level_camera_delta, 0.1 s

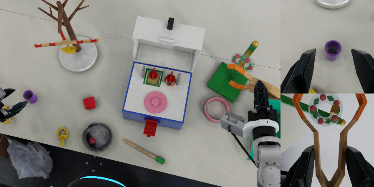R 281 728 246, 9 21 97, -28 -93 23, 37. L -345 876 274, 54 58 61, 75 -1 -66, 49. Camera 946, 0 95 31, 100 0 0

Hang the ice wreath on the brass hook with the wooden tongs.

R479514475493508515498 L500500500500500500501
